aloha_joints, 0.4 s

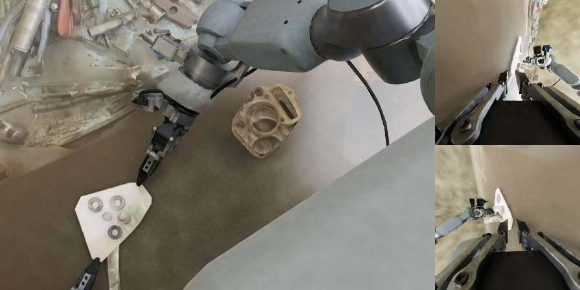R joints -26 81 -68 26 81 -35 -60, 281 76 15, -37 81 -45, 18 -41 -89, 17. L joints 84 -57 -12 -52 -70 26 59, 201 220 16, 50 -77 -39, 22 -32 92, 17. Camera 110 36 1178, 13 -8 -99, -55 -84 0
[1.474, -0.994, -0.218, -0.905, -1.226, 0.456, 1.023, 0.17, -0.448, 1.412, -1.195, 0.451, 1.409, -0.617, -1.039, 0.17]

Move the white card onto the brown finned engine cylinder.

[1.466, -1.003, -0.216, -0.922, -1.227, 0.461, 0.999, 0.17, -0.453, 1.415, -1.190, 0.473, 1.417, -0.617, -1.008, 0.17]
